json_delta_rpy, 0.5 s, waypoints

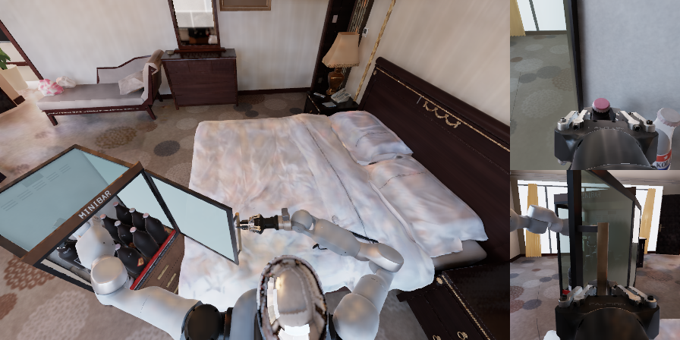R 389 151 419, -2 99 -14, 100 2 0, 17. L 338 1052 303, -2 84 -54, 100 2 0, 30. Camera -68 73 1261, 70 0 -72, 1 -100 1

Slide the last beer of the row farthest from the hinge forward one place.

{"right": {"position": {"x": 2.0, "y": -2.0, "z": 1.0}, "rotation": {"roll": 0.1, "pitch": -0.2, "yaw": -0.3}, "grip": 0.00}, "left": {"position": {"x": -0.2, "y": 1.5, "z": 11.6}, "rotation": {"roll": 1.5, "pitch": -0.1, "yaw": 0.1}, "grip": 0.00}}
